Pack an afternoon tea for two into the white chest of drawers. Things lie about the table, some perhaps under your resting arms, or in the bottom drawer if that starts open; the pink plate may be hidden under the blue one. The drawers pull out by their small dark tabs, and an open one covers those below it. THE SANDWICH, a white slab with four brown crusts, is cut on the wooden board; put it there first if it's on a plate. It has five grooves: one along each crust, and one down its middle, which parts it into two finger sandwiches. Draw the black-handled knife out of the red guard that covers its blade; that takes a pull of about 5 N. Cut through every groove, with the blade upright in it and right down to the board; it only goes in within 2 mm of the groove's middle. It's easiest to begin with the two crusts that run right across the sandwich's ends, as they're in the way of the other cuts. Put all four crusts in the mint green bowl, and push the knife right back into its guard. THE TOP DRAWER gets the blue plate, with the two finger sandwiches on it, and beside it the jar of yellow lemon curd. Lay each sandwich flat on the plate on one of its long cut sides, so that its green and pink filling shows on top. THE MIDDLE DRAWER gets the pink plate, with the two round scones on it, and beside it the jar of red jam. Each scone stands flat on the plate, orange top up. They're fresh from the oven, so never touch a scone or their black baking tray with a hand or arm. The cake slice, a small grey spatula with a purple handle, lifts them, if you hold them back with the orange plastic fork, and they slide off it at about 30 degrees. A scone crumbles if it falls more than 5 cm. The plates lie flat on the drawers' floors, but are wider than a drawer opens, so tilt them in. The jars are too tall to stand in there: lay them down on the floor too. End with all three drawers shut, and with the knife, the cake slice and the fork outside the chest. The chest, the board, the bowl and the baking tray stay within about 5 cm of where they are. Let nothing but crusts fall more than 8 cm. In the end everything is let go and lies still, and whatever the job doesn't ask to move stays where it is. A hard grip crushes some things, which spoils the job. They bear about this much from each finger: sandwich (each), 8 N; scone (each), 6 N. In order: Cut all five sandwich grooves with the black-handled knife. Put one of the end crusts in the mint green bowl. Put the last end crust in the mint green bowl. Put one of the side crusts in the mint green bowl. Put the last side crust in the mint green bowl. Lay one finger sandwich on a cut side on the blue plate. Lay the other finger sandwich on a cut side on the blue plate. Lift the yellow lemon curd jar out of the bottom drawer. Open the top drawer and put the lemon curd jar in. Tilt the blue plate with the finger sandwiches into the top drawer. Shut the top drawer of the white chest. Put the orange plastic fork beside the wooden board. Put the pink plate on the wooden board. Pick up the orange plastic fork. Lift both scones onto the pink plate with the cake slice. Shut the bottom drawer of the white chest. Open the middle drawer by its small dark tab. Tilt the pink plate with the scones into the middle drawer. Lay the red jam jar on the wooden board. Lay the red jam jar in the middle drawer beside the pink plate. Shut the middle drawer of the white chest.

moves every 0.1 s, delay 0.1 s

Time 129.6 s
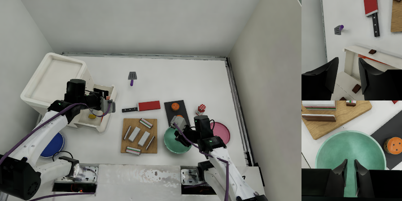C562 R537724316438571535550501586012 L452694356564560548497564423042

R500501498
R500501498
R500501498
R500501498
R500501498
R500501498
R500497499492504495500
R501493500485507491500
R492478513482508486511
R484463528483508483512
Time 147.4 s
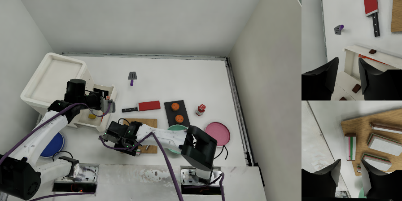C562 R482725302477597504523502597040 L452694356564560548497564423042

R486499501
R487499501
R487499501
R488499501
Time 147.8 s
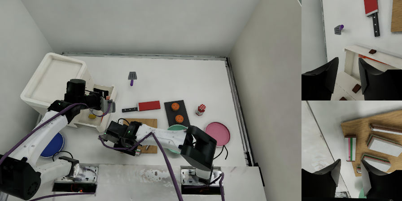C562 R481725302476597504523501597040 L452694356564560548497564423042

R493499500
R497500500
hold
hold
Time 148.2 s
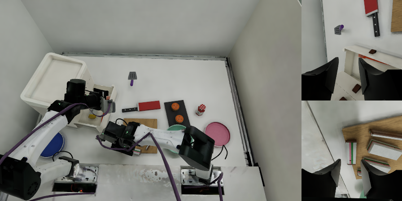C562 R478725302475597505524501597040 L452694356564560548497564423042

hold
R498510501
R495517502500499501500
R494523502
R496524501500499501500
R499523500
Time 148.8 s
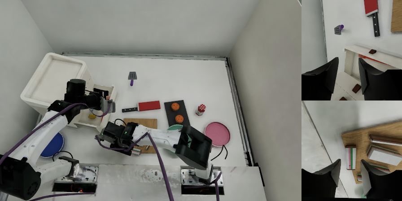C562 R476728303473596506524501597040 L452694356564560548497564423042

R502519499
R504517498
R506516497
R508516496499499497500
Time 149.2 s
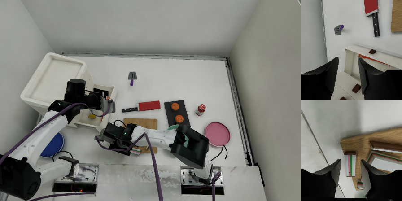C562 R474732304472596506524501597040 L452694356564560548497564423042

R509517496499498496500
R509518496499499495500
R510515496499499496500
R510512497499499496500
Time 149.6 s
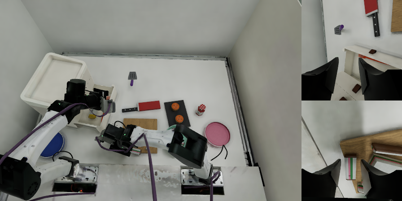C562 R474734303473596506524501597040 L452694356564560548497564423042

R509509497499499497500
R509507497499499497500
R509507497499499497500
R509507497499499497500
R508507498499499497500
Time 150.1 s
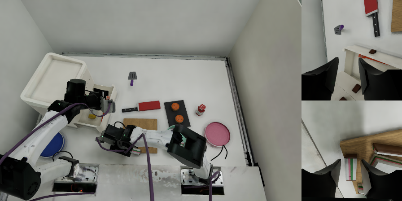C562 R474735303473596506524501597040 L452694356564560548497564423042

R506505498
R503503499
R503501500
R502501500
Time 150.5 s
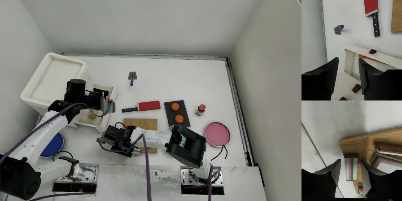C562 R476737303475597505523501597040 L452694356564560548497564423042

R502501500
R502500500
R502501499
R502501499
R502501499
R502501499
R502500499
R502500499
R502500499500500500495
R502500499500500500495
R502501499499500500495
R502500499499500500495
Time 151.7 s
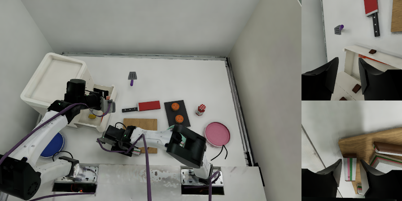C562 R476737303475597506523499597035 L452694356564560548497564423042

R501500498499501499495
R501500498498501500495
R501500497498501500495
R501500497498501500495
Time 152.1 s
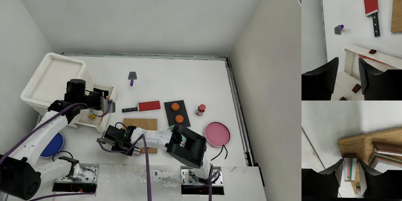C562 R476737304475597507522499598030 L452694356564560548497564423042

R501500498498501500495
R501500498499501499495
R501500499499501499495
R501500499499501499495
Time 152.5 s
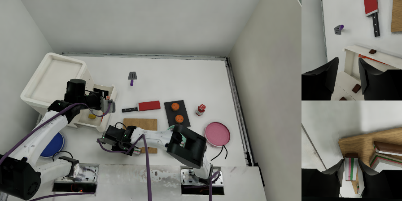C562 R476737303475597506522499598026 L452694356564560548497564423042

hold
R501500499499501500508
hold
hold
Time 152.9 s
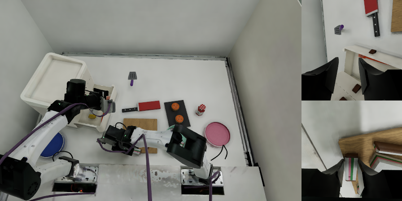C562 R476737303475597506522500597026 L452694356564560548497564423042

hold
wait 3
R504486498499500498500 L496500498497498499500
R507471496 L492500497495496499500
R509459496499499497500 L489500495494494498500
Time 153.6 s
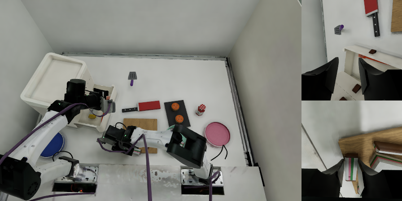C562 R477737302476597505523500597026 L452694356564561548497564423042

R505445503501497501500 L480497496492490496500
R494433513504495508500 L473495496491486495500
R488440516506494511500 L477493496493488495500
R501453523507491510500 L479490496495489495500
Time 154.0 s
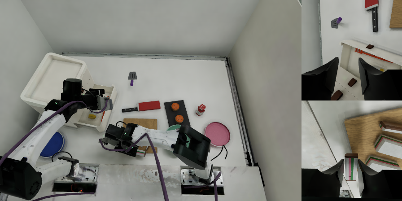C562 R483728299483598500523504597026 L446694356560563550506559419042

R515468529507489507500 L481490496496491495500
R524475532507488505500 L479490498495490495500
R531477531506487504500 L482489498496491496500
R532477528506485505500 L487489498497493496500
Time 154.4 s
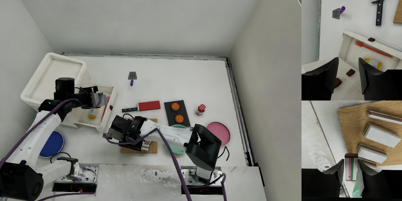C562 R489721305480598499518505598026 L439692356556563554516556418042

R534476526506484505500 L490491497498495496500
R523479521506486505500 L492493497499496497500
R523479519507486505500 L496494496499498497500
R525480517506485505500 L500494496
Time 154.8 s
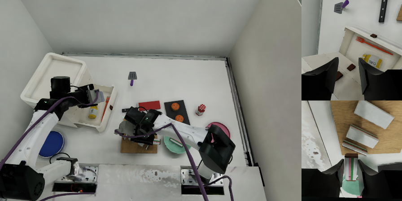C562 R501718310480598497510505599026 L436691357554563556521554419042

R534480517506485504500 L501494496
R525480517506488504500 L501494497
R526482516507486506500 L501495497
R528487513507484506500 L500496497
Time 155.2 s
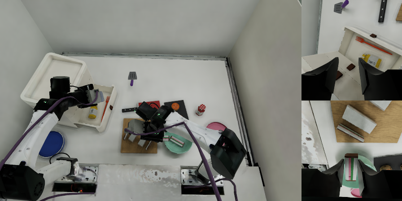C562 R511715312480598496503505600026 L436691356554563556521554418042

R535490512507483506500 L500498497
R537495514509484507500 L501499498
R532501514510484508500
R529507513510484508500 L501502499
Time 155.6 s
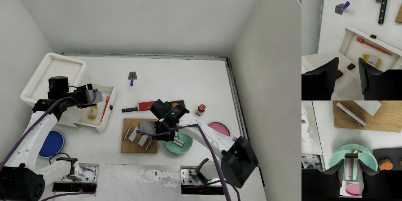C562 R524715312477597494495505600026 L436689356555562556522554419042

R514504515510486507500
R503504516510489506500
R495505516509491505500
R496508514507494504500
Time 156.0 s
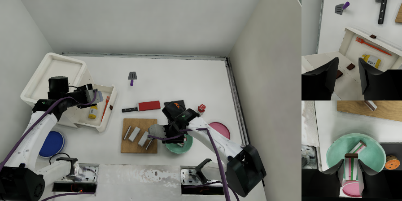C562 R532719311477597492487505599026 L436689356555562556523554419042

R497507514507496504500
R496505516507497504500
R495504516507497504500
R495503516507497503500
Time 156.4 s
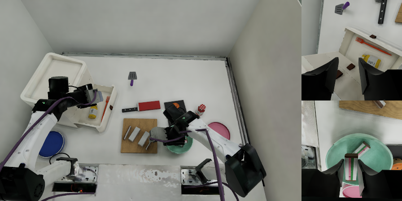C562 R534723310477597490486507599026 L436689356555562556523554419042

R495504516507497503500
R496504515506497503500
R496504516506497503500
R494501516506497503500
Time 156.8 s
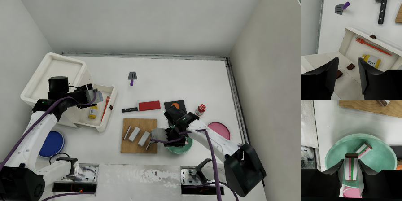C562 R535725309477597490487507599026 L436689356555562556523554419042

R493499517507496503500
R492497517507496503500
R492497516507496503500
R493497516507496503500
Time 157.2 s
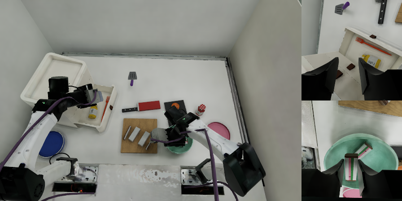C562 R535726309477597490487507599026 L436689356555562556523554419042

R493497516507496503500
R494497514506497502500
R495497511505498502500
R497497509503499501500
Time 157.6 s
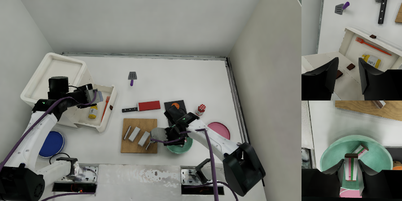C562 R534726311476597492484504599026 L436689356555562556523554419042

R498496507
R499496505
R499496503
R500497502
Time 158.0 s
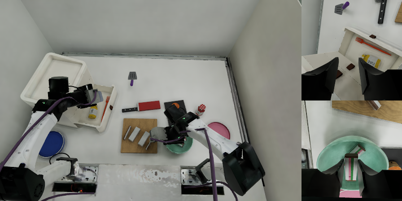C562 R534726313475597494483502599026 L436690356555562556523553419042

hold
hold
hold
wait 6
R501500499500500500524
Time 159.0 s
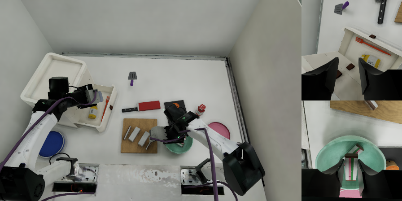C562 R533726313475597495483501599026 L436690356555562556523553418042

R500500499500500500524
R500500499500500500519
hold
hold
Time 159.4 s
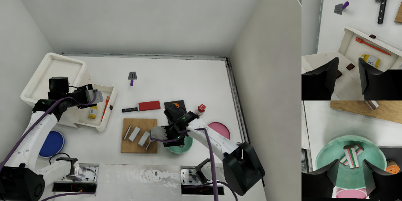C562 R533726313475597494483501599049 L436690356555562556523553418042

hold
hold
R506481494498500498500
R511463488496500496500
R503452494499495496500
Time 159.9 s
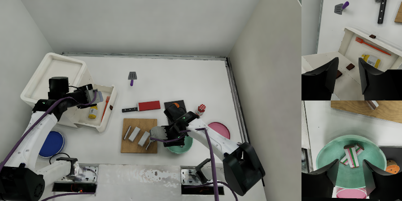C562 R534724313476597494483502599049 L436690356555562556523553418042

R495453499502491496500
R485476501503484494495
R476497501504479493495
R473511498503475492495
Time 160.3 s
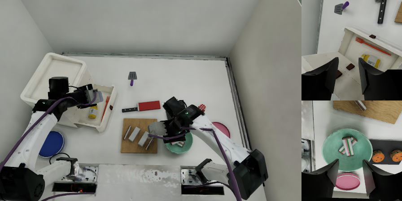C562 R531709315477597498477497597047 L436690356555562556523553418042

R473514499504475491495
R471510502506474493495
R468507504507474495495
R467508504507474495495
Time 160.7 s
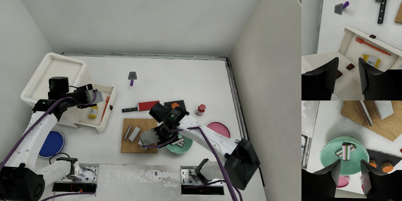C562 R524713312487599494454499589040 L436690356555562556523553418042

R467509504506474495495
R467509503506474495495
R467509503506474495495
R466509503506475496495
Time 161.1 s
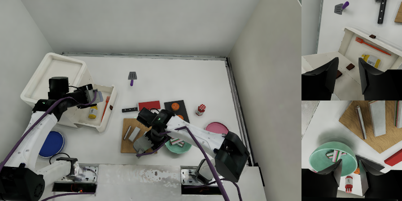C562 R515714312494600496434499575034 L436690356555562556523553418042

R467509503506477497495
R470508504506480498495
R479511502504485498495
R485513501503489499495
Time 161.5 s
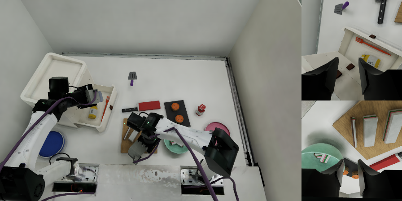C562 R508716312498600499422499562028 L436690356555562556523553418042

R490515499501492498500
R492516498501494498500
R494518497500494498500
R495518496500494498500
